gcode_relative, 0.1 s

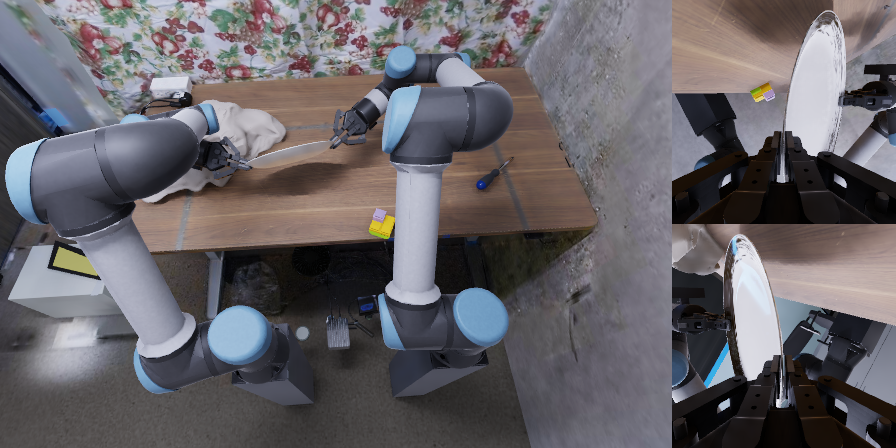R 549 21 159, -58 77 -26, -61 -62 -48, 4. L 489 278 157, -20 -94 -27, 82 -31 48, 4. Camera -188 48 968, 50 -1 -87, -7 -100 -2

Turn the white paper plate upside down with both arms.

T1 G91 G1 X0.0 Y0.1 Z5.7 A-1.0 B4.2 C0.0 S0.3
T2 G91 G1 X-0.3 Y0.4 Z6.0 A-0.9 B3.9 C-0.1 S0.0
